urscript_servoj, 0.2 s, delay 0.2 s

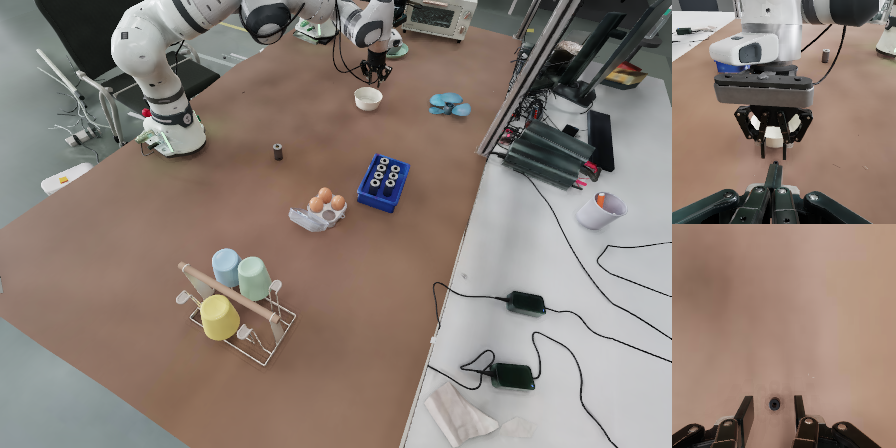R joints 36 64 29 -63 -22 133 -31, 452 155 51, 0 25 -97, 100 4 1, 38. L joints -95 40 94 -149 -98 84 143, 421 308 202, 7 -86 -50, -100 -9 0, 0. Camera 832 -1083 769, -21 54 -82, 89 45 6
servoj([0.6342, 1.1167, 0.5005, -1.0940, -0.3792, 2.3223, -0.5397]) # right
rq_move(145) # right
servoj([-1.6501, 0.7005, 1.6431, -2.5982, -1.7143, 1.4675, 2.4976]) # left
rq_move(254) # left

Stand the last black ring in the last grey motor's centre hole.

servoj([0.6316, 1.1336, 0.5010, -1.0966, -0.3801, 2.3404, -0.5431]) # right
rq_move(174) # right
